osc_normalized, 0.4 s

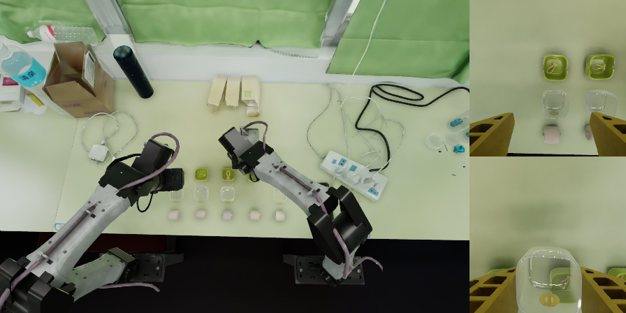R 342 -58 74, 35 -2 -94, -1 -100 2, 45. L 260 196 134, 28 -2 -96, 4 -100 3, 67. Camera 70 -26 903, 32 1 -95, 1 -100 -1

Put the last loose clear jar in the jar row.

[-0.272, -0.051, 0.006, 0.003, 0.002, 0.014, 0.31, 0.080, 0.268, 0.129, 0.013, -0.068, -0.003, -0.45]
